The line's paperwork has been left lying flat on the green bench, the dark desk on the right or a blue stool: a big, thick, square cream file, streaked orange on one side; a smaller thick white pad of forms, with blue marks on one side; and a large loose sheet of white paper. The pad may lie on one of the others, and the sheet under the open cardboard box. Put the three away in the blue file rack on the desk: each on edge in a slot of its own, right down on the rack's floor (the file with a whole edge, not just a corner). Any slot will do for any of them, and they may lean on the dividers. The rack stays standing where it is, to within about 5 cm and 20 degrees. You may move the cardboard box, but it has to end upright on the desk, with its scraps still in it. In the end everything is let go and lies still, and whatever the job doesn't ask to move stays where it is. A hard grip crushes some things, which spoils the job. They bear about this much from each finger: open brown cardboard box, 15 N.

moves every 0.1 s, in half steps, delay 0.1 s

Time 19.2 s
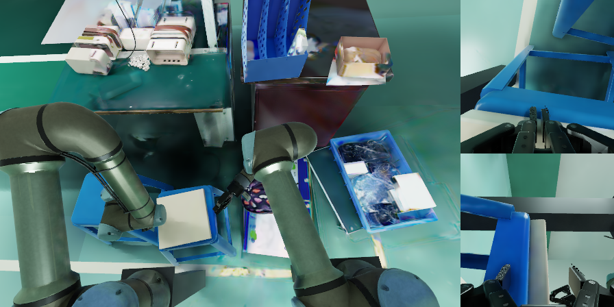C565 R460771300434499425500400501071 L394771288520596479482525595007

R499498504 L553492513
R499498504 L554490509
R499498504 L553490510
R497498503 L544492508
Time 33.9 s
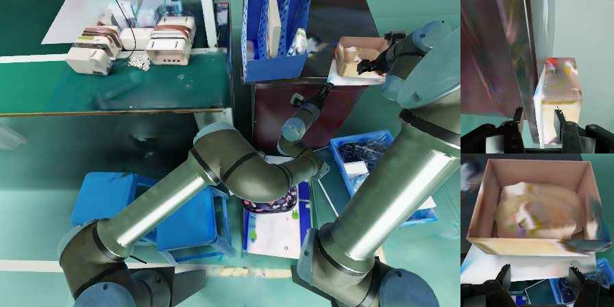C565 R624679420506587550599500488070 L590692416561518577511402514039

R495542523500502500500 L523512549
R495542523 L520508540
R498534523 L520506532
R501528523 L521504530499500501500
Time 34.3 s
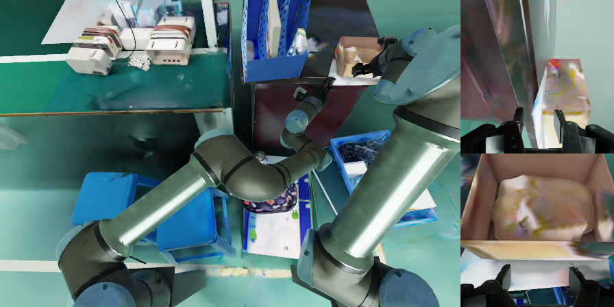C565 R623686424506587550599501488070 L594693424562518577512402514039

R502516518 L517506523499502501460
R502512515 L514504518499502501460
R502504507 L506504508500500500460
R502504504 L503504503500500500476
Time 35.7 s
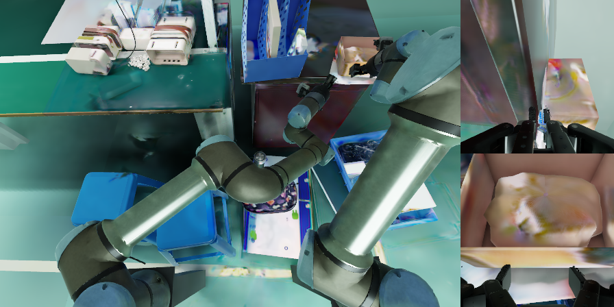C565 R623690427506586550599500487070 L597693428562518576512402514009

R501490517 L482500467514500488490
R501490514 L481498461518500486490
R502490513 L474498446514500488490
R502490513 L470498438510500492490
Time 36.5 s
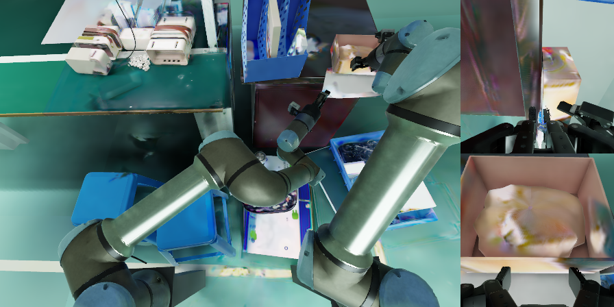C565 R624686432506586550599500487070 L587695410563504577503400503009

R502490510 L467486432504500496490
R502490510 L464486429504500496490
R499484489 L458482424503500500490
R499476469 L452480419503500503490
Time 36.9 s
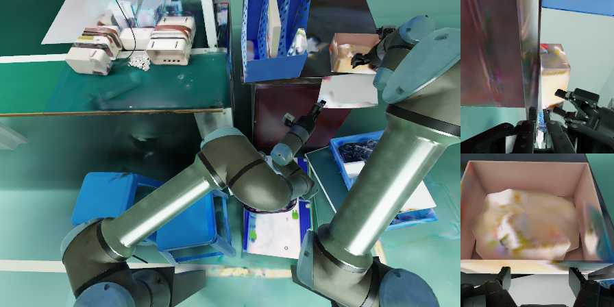C565 R624684434506586550599500487070 L581695397563501578501400501009

R536458449 L434464424503498514490
R574446449 L422452431505496521490
R608442450 L406432452504494534490
R613444457 L399422465506494541490
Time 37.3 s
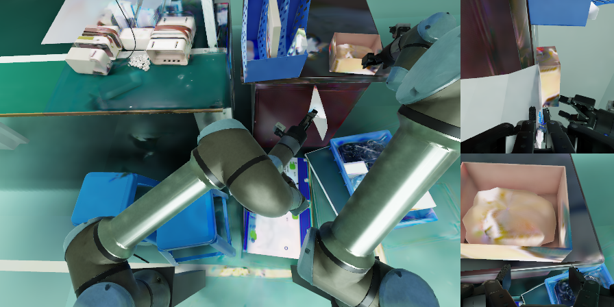C565 R632677426506587550599500487070 L568690383561507579512401499009

R598454467 L396410478506494549490
R577462475 L399406480508494551490
R536478487 L407398483507494552490
R515486495 L410396486507494552490
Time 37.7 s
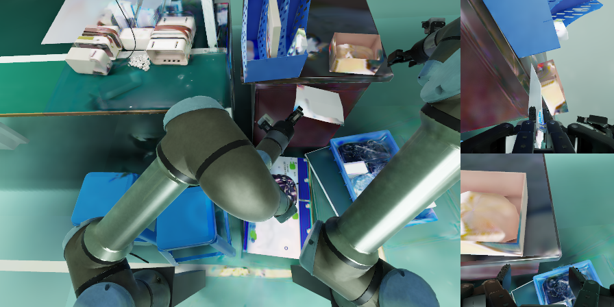C565 R649670420506587549599500487070 L549676378554523581542409497009

R499494501 L417388487508492553490
R500496500 L422384488508492553490
R499496499 L434376489508492556490
R499496499 L439374490507494558490
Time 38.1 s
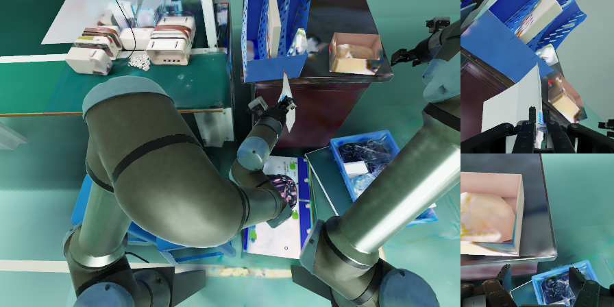C565 R650669420506587550599500487070 L534657376539536585572430496009

L450368492507494558490
L454366494508494556490
L467362497508492556490
L473360500510492555490
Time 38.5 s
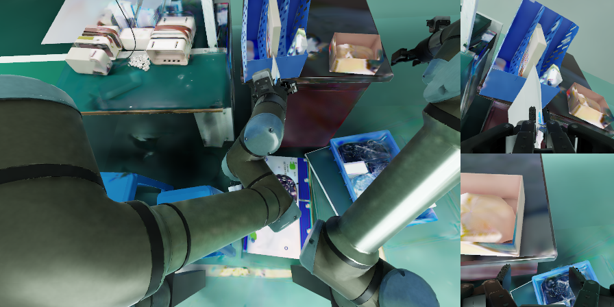C565 R650669420506586550599500487070 L524634375520544588593462498009

L485358502508492553490
L489358503507494552490
L496382502505494542490
L497406500506496532490
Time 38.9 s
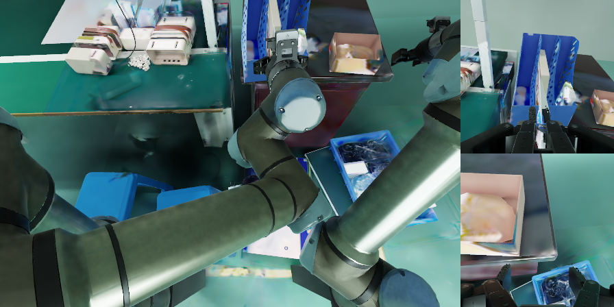C565 R650669419506587550599500487070 L521610375500544590600497501009

L500450500504498517490
L500474500
L500492500
L500492500
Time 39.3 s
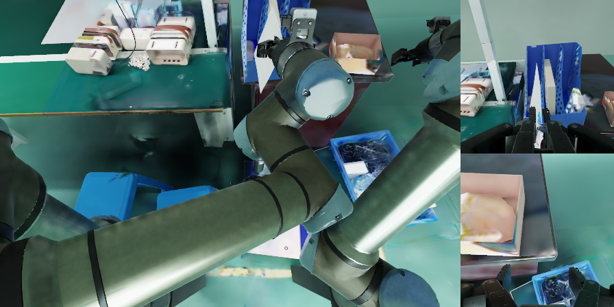C565 R650669419506587550599500487070 L521602375494542590600508503009

L500492500
L500494500
hold
hold
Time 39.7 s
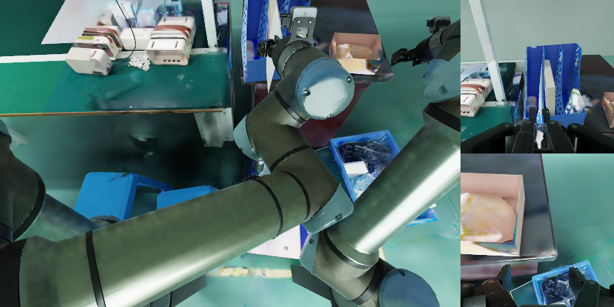C565 R650669419506587550599500487070 L521601375494542591600508503009

hold
hold
hold
hold
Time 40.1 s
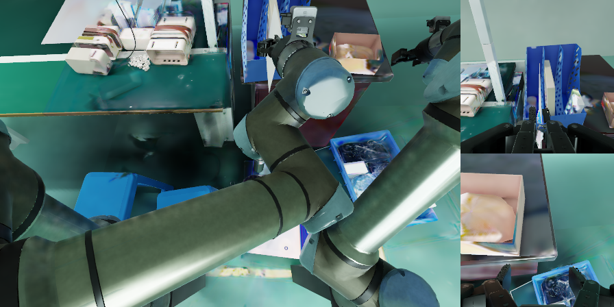C565 R650669419506587550599500487070 L521601375494542591600508503009

hold
hold
hold
hold
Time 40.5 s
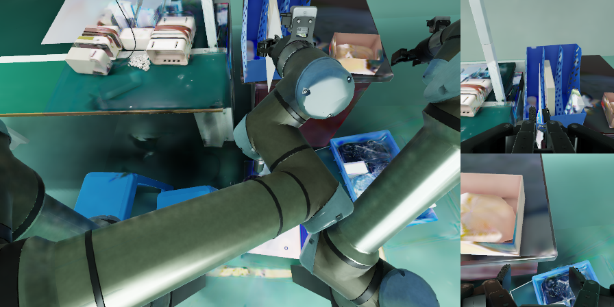C565 R650669419506587550599500487070 L521601375494542591600508503009

L493502523500500497490
L486502544
L479506576
L480510587499500499490
L479510600
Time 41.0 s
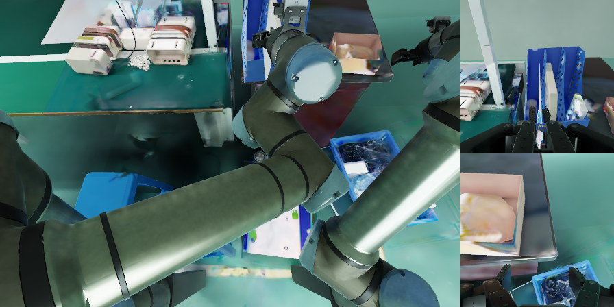C565 R650669419506587550599500487070 L518601384495542591600506503009

L483510604
L489510609500500500490
L494512614
L497510613
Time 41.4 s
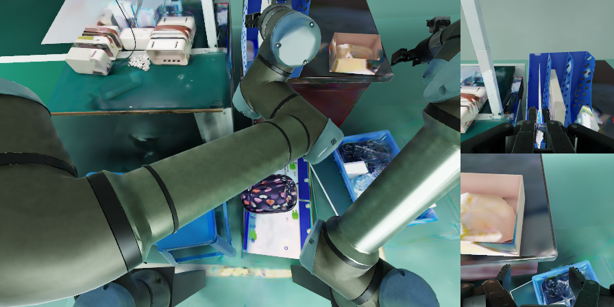C565 R650669419506587550599500487070 L515602404496542591600504503009

L497510613
L497512613
L497514613
L496532608
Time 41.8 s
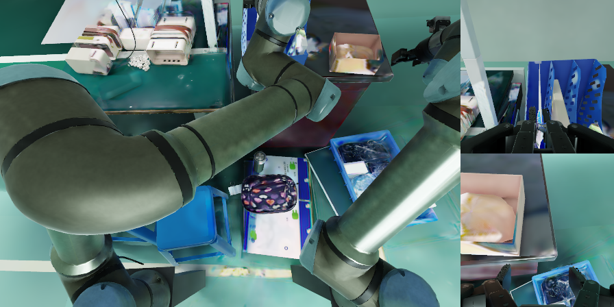C565 R650669419506587550599500487070 L515602425496542591600504503009

L495548601
L493574570
L492586544
L492600515
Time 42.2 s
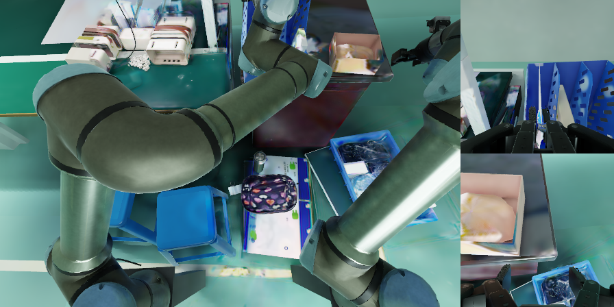C565 R650669419506587550599500487070 L514611441496542591600504503009

L492604506
L493604499
L492602500
L493582499
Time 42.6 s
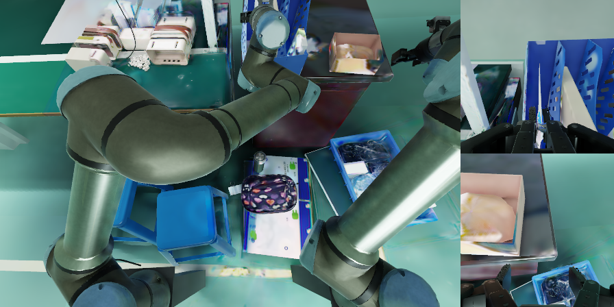C565 R650669419506587550599500487070 L512628442496542591600504503009

L494564500
L497542500
L497536500
L499522499
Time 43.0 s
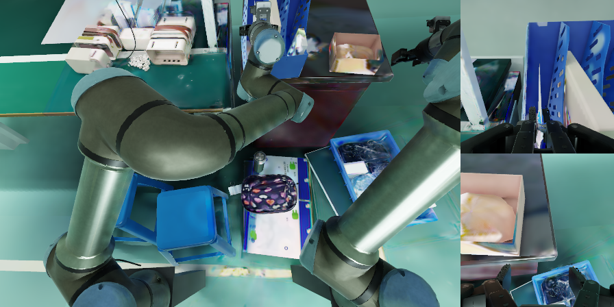C565 R650669419506587550599500487070 L511637442496542591600504503009

L499516499
L499510499
L499508499
L500508500
L500508500
L500506500
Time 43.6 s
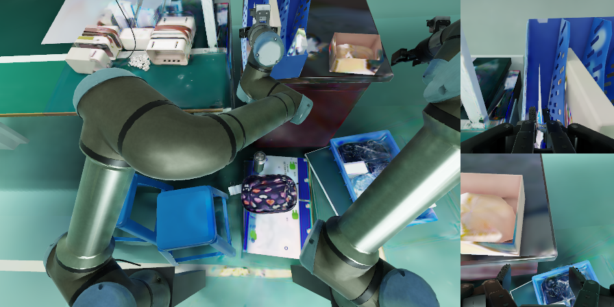C565 R650669419506587550599501487070 L511639442496542591600504503009

hold
hold
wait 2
L501502499500500500530
L500500497500500500530
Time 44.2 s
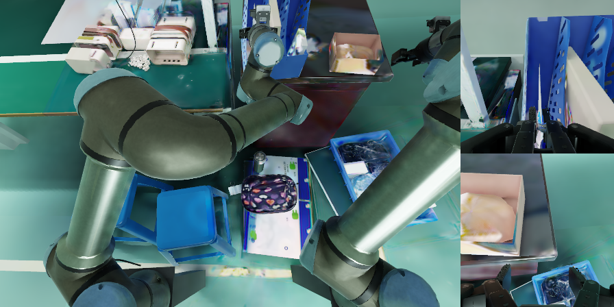C565 R650669419506587550599501487070 L511639442496542590600505503009

L500500497500500500530
L500498497501500499520
L502488483501500499507
L501482469
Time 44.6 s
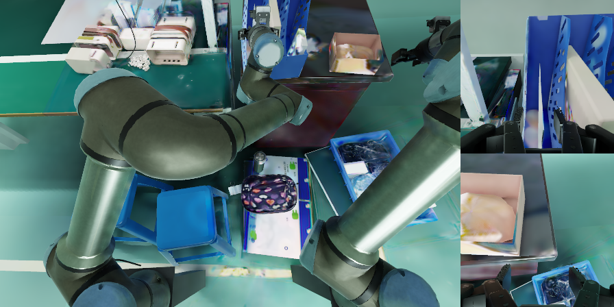C565 R650669419506587550599501487070 L511640442496542591600505503039

L503470449
L503466443
L504460428
L505458421
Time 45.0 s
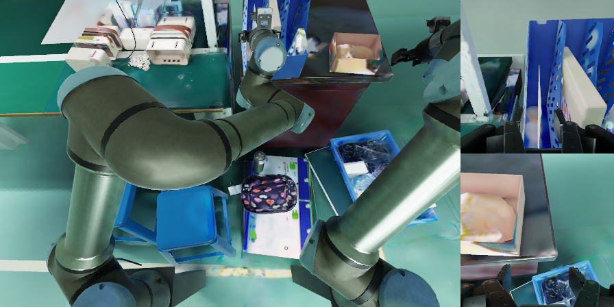C565 R650669419506587550599501487070 L512636433496542590600505503039

L505454412
L504452409
L502460423
L503466440
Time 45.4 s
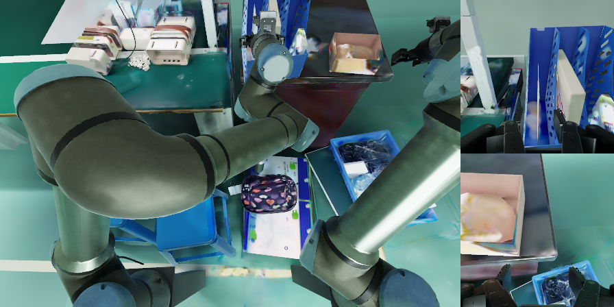C565 R650669419506587550599501487070 L512628417496542591600505503039

L502482472
L501490487
hold
hold
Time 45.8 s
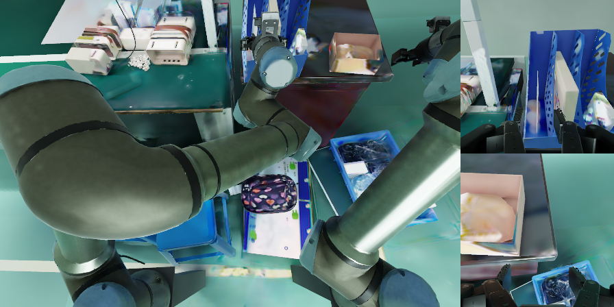C565 R650669419506587550599501487070 L513626412496542591600505503039

hold
hold
hold
hold
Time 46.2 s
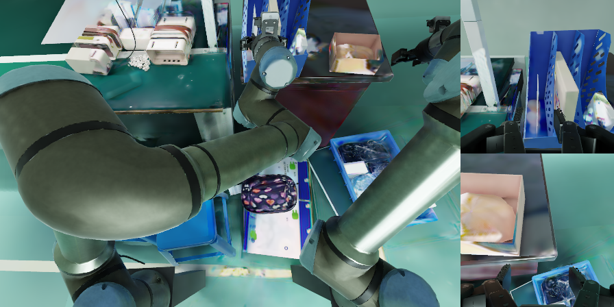C565 R650669419506587550599501487070 L513625411496542591600504503039

hold
hold
hold
hold
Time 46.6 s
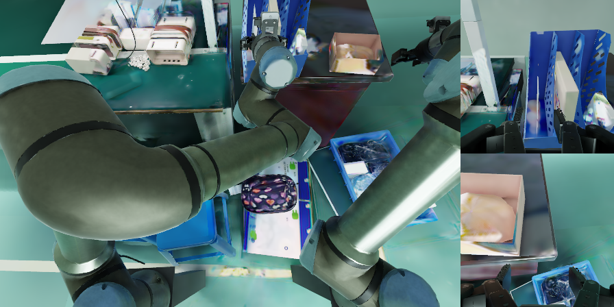C565 R650669419506587550599501487070 L513625411496542591600504503039

hold
hold
hold
hold
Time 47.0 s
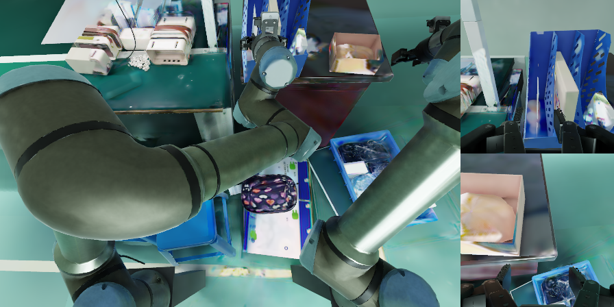C565 R650669419506587550599501487070 L513625411496542591600504503039

hold
hold
hold
hold
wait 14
done
